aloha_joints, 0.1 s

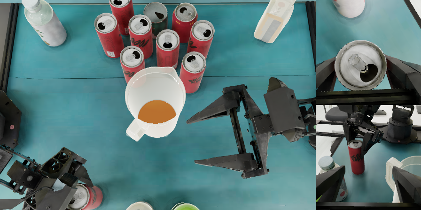R joints 11 -22 48 0 -15 0, -73 -56 276, -16 96 -21, 99 17 0, 64. L joints -30 -16 52 0 18 0, -168 174 117, -29 -51 -81, -87 49 1, 56. Camera -165 6 807, 28 1 -96, 0 -100 -1
[-0.522, -0.283, 0.914, -0.004, 0.312, -0.003, 0.86, 0.192, -0.378, 0.845, 0.008, -0.255, 0.003, 0.99]

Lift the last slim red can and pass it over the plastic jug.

[-0.512, -0.287, 0.931, -0.037, 0.307, 0.035, 0.66, 0.192, -0.378, 0.845, 0.008, -0.255, 0.003, 1.00]
